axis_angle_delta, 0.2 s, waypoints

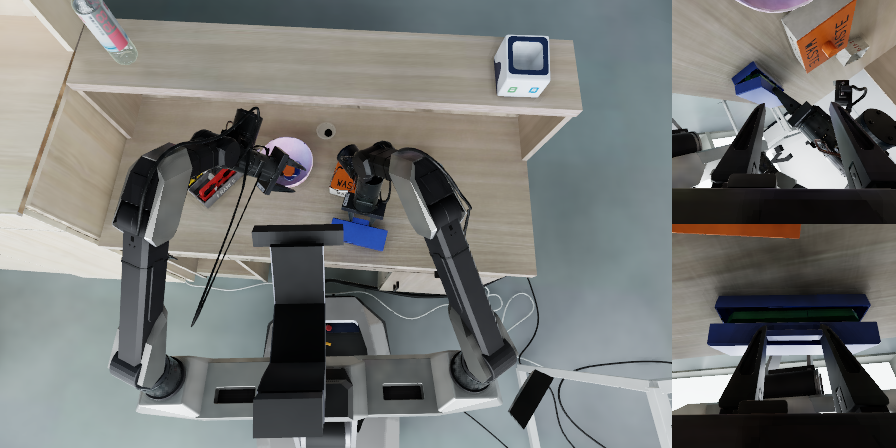R 337 -114 58, -21 7 -97, -28 -96 0, 44. L 414 51 159, 3 -66 -75, 72 -51 48, 54. Camera 30 -49 1002, 30 0 -95, -2 -100 -1

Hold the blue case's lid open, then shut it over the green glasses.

right position: 0.1 -0.2 -0.7; rotation: -0.40 0.64 0.65 0.7; gripper: 4.2
left position: 0.0 0.0 0.0; rotation: -0.54 -0.83 -0.15 0.3; gripper: 5.3
